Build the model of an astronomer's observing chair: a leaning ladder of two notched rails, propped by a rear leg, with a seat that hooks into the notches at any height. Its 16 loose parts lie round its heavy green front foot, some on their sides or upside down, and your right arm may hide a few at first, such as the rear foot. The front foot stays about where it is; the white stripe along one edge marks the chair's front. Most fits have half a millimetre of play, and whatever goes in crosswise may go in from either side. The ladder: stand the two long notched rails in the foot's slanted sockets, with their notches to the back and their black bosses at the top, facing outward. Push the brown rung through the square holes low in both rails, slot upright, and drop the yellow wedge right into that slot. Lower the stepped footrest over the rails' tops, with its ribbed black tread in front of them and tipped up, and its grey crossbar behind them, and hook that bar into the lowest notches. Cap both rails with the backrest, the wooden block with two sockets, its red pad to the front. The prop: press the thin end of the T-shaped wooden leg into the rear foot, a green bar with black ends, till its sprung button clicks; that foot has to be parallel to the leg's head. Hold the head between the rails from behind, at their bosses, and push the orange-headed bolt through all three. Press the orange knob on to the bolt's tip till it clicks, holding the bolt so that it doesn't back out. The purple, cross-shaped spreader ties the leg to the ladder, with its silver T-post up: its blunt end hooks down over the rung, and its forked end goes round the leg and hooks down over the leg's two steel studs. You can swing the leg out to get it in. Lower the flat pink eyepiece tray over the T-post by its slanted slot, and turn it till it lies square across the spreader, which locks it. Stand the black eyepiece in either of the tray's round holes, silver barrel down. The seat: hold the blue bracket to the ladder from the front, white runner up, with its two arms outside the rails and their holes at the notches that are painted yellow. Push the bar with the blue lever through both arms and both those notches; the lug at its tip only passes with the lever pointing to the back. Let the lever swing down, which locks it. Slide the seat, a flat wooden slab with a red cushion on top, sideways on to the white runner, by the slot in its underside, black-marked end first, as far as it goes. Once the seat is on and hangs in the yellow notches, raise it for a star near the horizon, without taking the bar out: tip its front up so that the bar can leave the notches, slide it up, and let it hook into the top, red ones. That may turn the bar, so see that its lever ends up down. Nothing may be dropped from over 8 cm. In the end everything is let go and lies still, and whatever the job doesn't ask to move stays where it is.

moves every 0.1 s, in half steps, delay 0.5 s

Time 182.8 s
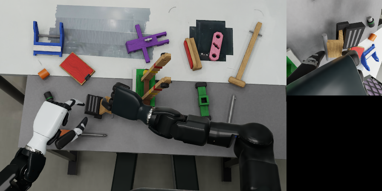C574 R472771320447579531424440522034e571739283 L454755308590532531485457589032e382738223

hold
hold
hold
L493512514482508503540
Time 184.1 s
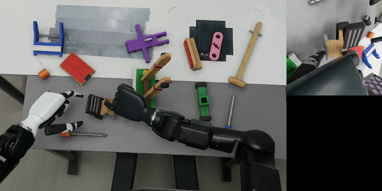C574 R473771320443577529428436527034e572743279 L450763313591542503500495600069e379729237

L538506496492504498500
L518502495
L504498498
hold
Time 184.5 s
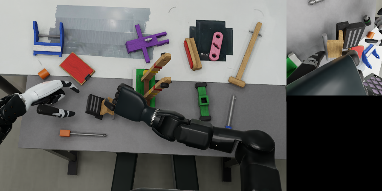C574 R473771320443577529428436527034e572743279 L446765320587545482504530595070e380723252

hold
L510504497
L518508497
L522510497
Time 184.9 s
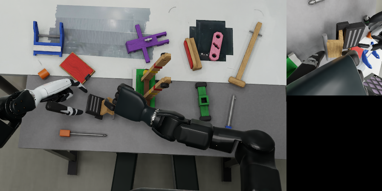C574 R473771320443577529428436527034e572743279 L451767320587543478506535594070e383724256

L516508497
L512506499e499486510
L512506499e497482512
L512506495
L510502499
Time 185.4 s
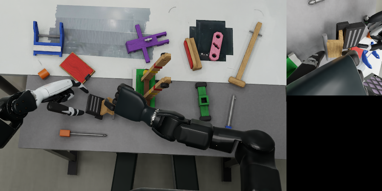C574 R473771320443577529428436527034e572743279 L453767319588543478505536593070e384724257

L510504499
L508506500
L508504500e498486508
L504502500e496486508
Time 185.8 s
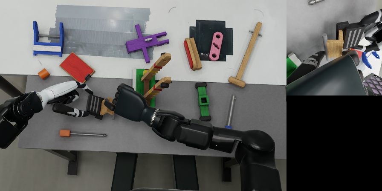C574 R473771320443577529428436527034e572743279 L456769319588543478506536593070e384724258

hold
L498496504
hold
L500500500500500502460
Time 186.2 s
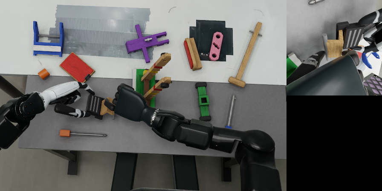C574 R473771320443577529428436527034e572743279 L457770318588543478505536593070e384724259

L500500500500500502460
L500500502500500500460
L500500502500500500460
L500500500500500500460
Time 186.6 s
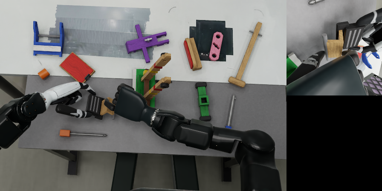C574 R473771320443577529428436527034e572743279 L457770318587543478505536593070e384723260

hold
hold
hold
hold
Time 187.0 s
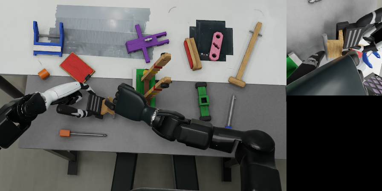C574 R473771320444577530428437528034e572743279 L458770318587544478506536593060e384722260

R500500500500498500521
R500500500500498500521
R500500498500500500515
R502504504500502500505
R502504504
R504502504
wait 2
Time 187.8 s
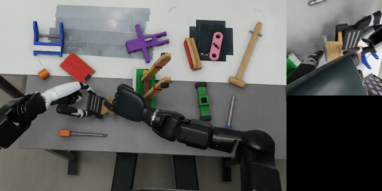C574 R473770319443577529428436526041e572743279 L458770318587544478506536593060e384722260

hold
hold
hold
R521474489498502502500
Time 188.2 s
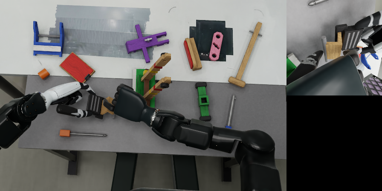C574 R472770319443577529428436526042e573743279 L458770318587544478506536593060e384722260

R541446478496504502500 L500498500
R555428447481512517500
R560426421468522530500e554558419
R575440404462528536500e552588377 L504464508504508494490e493466514
R587452399458532542500 L507428516507514486490e491452521
R608468416458534544500 L506388530513518485490
R625480433460536542500e563552326 L508368532515520487490
R640500463466536536500e566532318 L522358533515520489490
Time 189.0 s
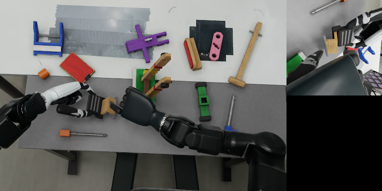C574 R480759313439575527435434536042e580744275 L458770318587544478506536593060e384721260

R645510476470536534500 L530354534514518491490
R650524500475536525500 L548358532512516497490
R649530512479534521500e553474367 L562360529514512501490
R648534528483532515500e532476390 L583366526516508507490
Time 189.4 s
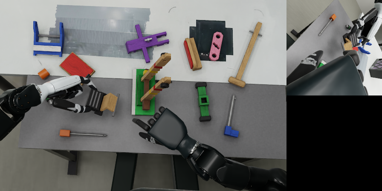C574 R497747296423560523467432565042e591756251 L460756319588537469519532593060e384714264

R642534537485532517500 L597374523519504511490e552376565
R626530541491526513500 L615390518523496517490e563290551
R612526544492522508500 L615408520529486526490
R590520537494518506500e505494486 L617434520536474532490
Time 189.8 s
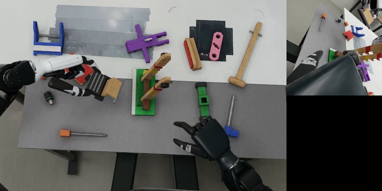C574 R524747294416544532500442581042e604757222 L465731325585536463529526592060e386703272

R576512530498516504500e499500490 L627452517542466536490e678242505
R539506514498508504500 L593492511542468534490e666304501
R512502503 L552526507540470532490
L520522497523490523490
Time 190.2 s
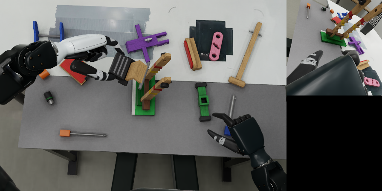C574 R549752301418537544523451584042e609753208 L483711329584542466528520594060e397682283

L504514492505500510490
L496504500
hold
hold
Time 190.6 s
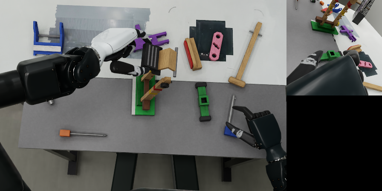C574 R562755306422537551532453583042e610752206 L502707333582557492507504600060e416652286

hold
hold
hold
hold
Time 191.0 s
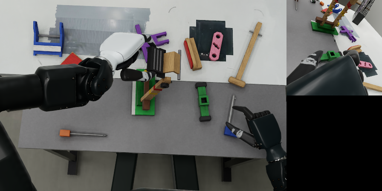C574 R562754306422536550532453583042e610752206 L503710332578563497505499600060e424646287

L498508498498498500490
L496518496496496500490
L494526494
L492528496e518488499
L496522496e526480495
L496514498
L502506498
L500512498e522488499
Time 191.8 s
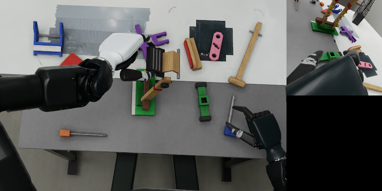C574 R562754306421536550531453583042e610752206 L503711332578562499502499600060e424646287

L500516498e528484499
L498516498
L500512498
L502510498
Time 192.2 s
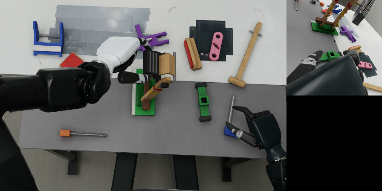C574 R562754306421536550531453583042e610752206 L501715332578563499501500600060e427644287

L502506498e516492499
L502504498e516490497
hold
L504498498
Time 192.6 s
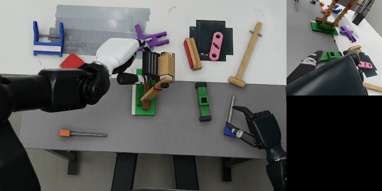C574 R562754306421536550531453583042e610752206 L500718332578563499502500600060e430643286

L504498498
hold
hold
hold
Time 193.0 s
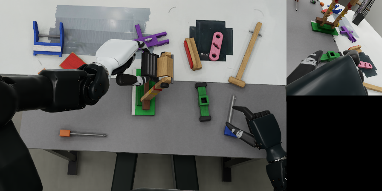C574 R562754306421536550531453583042e610752206 L500719332577563498502501600060e431642286

hold
hold
hold
L504500500
L506500500500500498490
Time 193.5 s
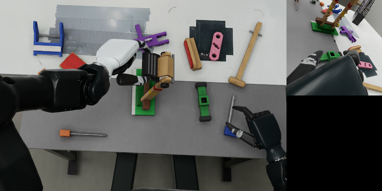C574 R562754306421536550531453583042e610752206 L500719332578563498502500600060e432642286

L502506500
L496512500
L496510500
L496514498
L496514500
L494518500
L494520500
L496514500
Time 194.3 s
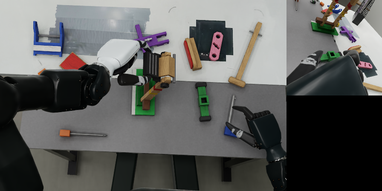C574 R562754306421536550531453583042e610752206 L501719332578562498502500600060e432642287

L498508498
hold
hold
hold
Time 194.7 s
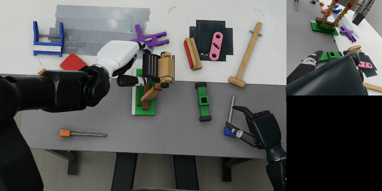C574 R562754306421536550531453583042e610752206 L500721332579562499502500600060e432644288

hold
L494518502
L490532505500500502490
L484552503
L484560501
L482568499
L480570499
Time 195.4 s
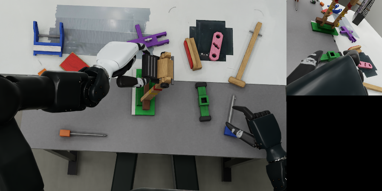C574 R562754306421536550531453583042e610752206 L500723332579562499502500600060e431645289

L480570499
L482568499
L488544499e483544513
L490538497e480540509
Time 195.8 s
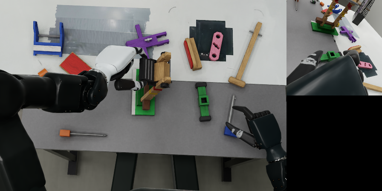C574 R562754306421536550531453583042e610752206 L498731332578563499503499600060e431651292

L492536498
L490536501
L492524500
L494518500
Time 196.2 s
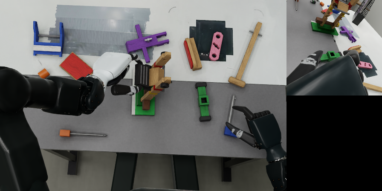C574 R562754306421536550531453583042e610752206 L495743332578563498503499600060e430660296

L496518500
L496518502
L494520500
L496518500
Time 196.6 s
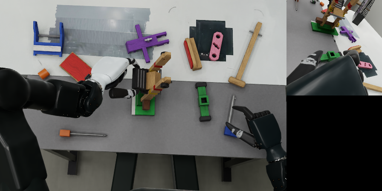C574 R562754306421536550531453583042e610752206 L493750332578563498502500600060e428666297

L496516500
L496516500e488520501
L498510500e488514501
L498506500
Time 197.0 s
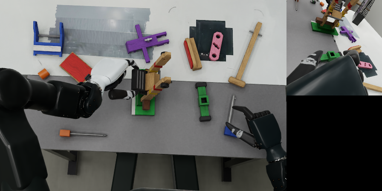C574 R562754306421536550531453583042e610752206 L492752332578563498502500600060e428669298

hold
hold
hold
L500498500
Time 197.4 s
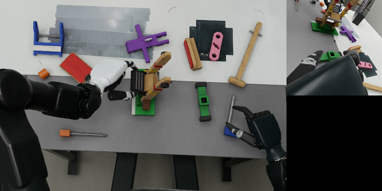C574 R562754306421536550531453583042e610752206 L491755332578563498502500600060e427672298

L498496500500500502490
L492500500
L484504501
L482504501
L480506501
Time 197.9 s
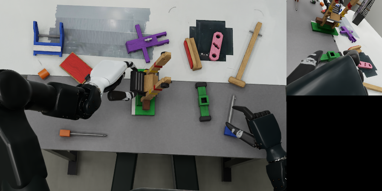C574 R562754306421536550531453583042e610752206 L491756332578563498502500600060e426673298

L484508501498498496490
L484508503498498492490
L484512501499498490490
L482512503499498490490e466530492
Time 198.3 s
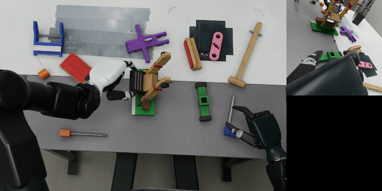C574 R562754306421536550531453583042e610752206 L490756332577563499502499600060e425673298

L484516501499496484490e457546490
L486520503499496476490
L488524501497496474490
L486526503497496474490
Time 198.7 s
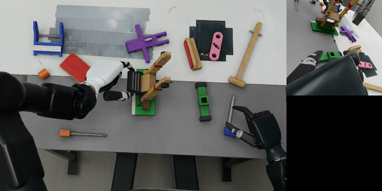C574 R562754306421536550531453583042e610752206 L489756332580560498503500600060e422675297

L488526501497496474490
L488528499497496476490
L492528498497498474490e463578474
L494526500497498472490e460586468
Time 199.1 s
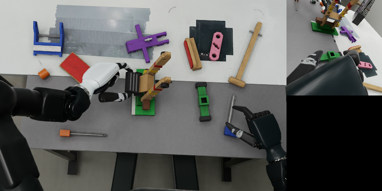C574 R562754306421536550531453583042e610752206 L487759332587550498503499600060e416683296

L492526500497494474490
L492528498497494478490
L498522496497498482490
L500522500497498482490e484570469
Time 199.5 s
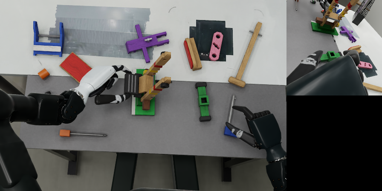C574 R562754306421536550531453583042e610752206 L487762332594533497504500600060e411694294

L500520500499498480490e482578461
L492520500497496482490
L492518498496496492490
L498512498
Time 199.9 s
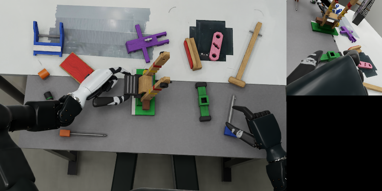C574 R562754306421536550531453583043e610752206 L486766332599517498502500600060e406707289

L498506500
L498504500
L498504500
L498504500
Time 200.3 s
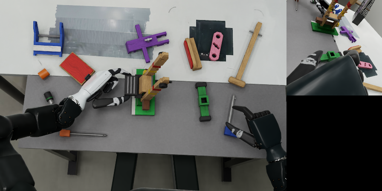C574 R562754306421536550531453583043e610752206 L486768332600505498502500600060e404717284

L498504500
hold
L498502500500500500519
L498502500500500500519
L500500500500500500514
L500498500500500498505
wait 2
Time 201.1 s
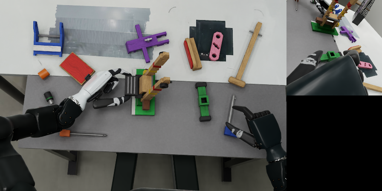C574 R562754306421536550531453583043e610752206 L486768332600504498502500600060e404718284

hold
hold
hold
hold
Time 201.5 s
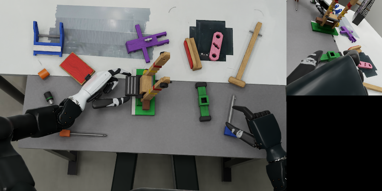C574 R562754306421536550531453583043e610752206 L486769332600505499501500600066e404718284

hold
R509504510501490482486 L470488504
R517510519504478466486 L438474507502500502500
R527504527507470450495 L415456476511492509500
R533498526507466440500 L411444443519486515500
R536494534508464433500 L425444406525484521500e401458407
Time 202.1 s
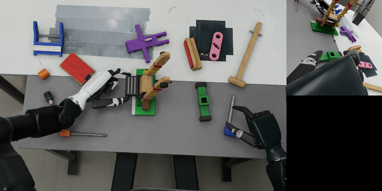C574 R562754306421536550531453583043e611751207 L486768332600504499501500600066e403718283

R538492542510462431500 L430452390527480525500e411468399
R535494554510462433500 L435470409529476524500
R533496564510464433500 L438490435534476528500
R530504581511464435500e512416620 L442500463529480524500
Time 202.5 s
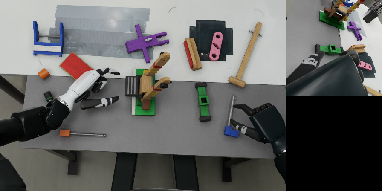C574 R564756309425553539505447584036e618744215 L476762329600508501500495600066e395714277

R527506591513462437500e509374634 L443506475519484521500e473508441
R530512605513460435500 L461506490509490514500e479512451
R532516616514460433500 L482506493
R528526621515462435500 L496504496
